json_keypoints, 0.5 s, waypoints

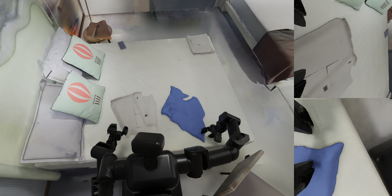R 282 -531 15, -1 29 -96, 42 87 25, 56. L 366 223 201, 79 -12 -60, -15 -99 1, 82. Camera -92 15 1394, 51 -3 -86, -8 -100 -2
{"right": {"points": [283.0, -565.6, 130.2, 265.5, -564.4, 5.5, 297.8, -498.2, 24.9]}, "left": {"points": [271.7, 237.9, 273.4, 358.8, 172.3, 201.7, 374.2, 273.6, 201.0]}}

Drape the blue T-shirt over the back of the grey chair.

{"right": {"points": [282.6, -566.7, 132.3, 274.3, -545.9, 13.3, 288.1, -517.5, 21.8]}}
